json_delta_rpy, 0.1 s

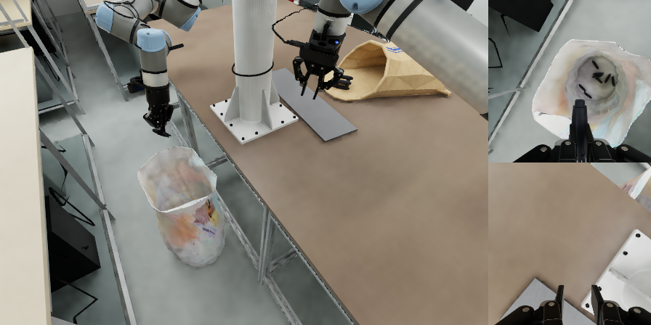R 10 -247 225, -7 7 -100, -55 83 10, 33. L -386 47 47, -23 -11 -97, 81 53 -25, 12. Camera -474 -682 634, 34 57 -75, 85 -52 -2

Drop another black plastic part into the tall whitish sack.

{"left": {"grip": 0.00}}
